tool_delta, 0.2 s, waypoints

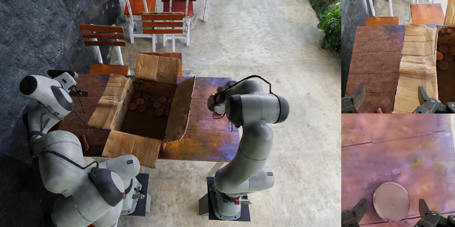R 353 1222 707, 3 99 10, 98 -2 -18, 85. L -480 852 589, 3 87 49, 100 0 -7, 87. Camera 1242, 0 87 49, 100 0 0

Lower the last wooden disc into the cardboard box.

R501498502502500502501 L500500500500500500501
